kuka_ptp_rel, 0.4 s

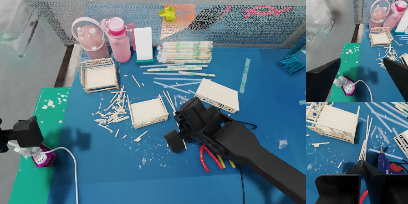R joints 38 104 80 -41 5 8, 348 -101 103, 39 20 -90, 48 -88 1, 2. L joints 1 71 73 -46 0 0, 350 368 258, 73 2 -69, 3 -100 0, 86. Camera 200 19 720, 37 -2 -93, -6 -100 0

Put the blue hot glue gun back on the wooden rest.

R: PTP_REL {A1 -10.56, A2 -1.67, A3 -5.08, A4 1.63, A5 -9.21, A6 -19.52}
R: GRIP(68.6)
